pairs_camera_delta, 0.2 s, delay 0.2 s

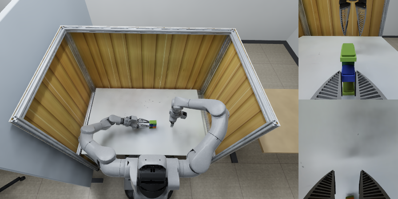R 199 209 1406, -1 53 85, -14 84 -53, 57. L -4 226 1449, 92 16 36, 5 85 -53, 30. Camera 1416, 1 -53 -85

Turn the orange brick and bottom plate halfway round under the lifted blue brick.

R: position x=+0 y=+0 z=+0 rotation rx=+0.0 ry=+0.0 rz=+0.0 grip=+1 | L: position x=+0 y=+2 z=+4 rotation rx=-0.2 ry=-0.1 rz=-0.1 grip=-30
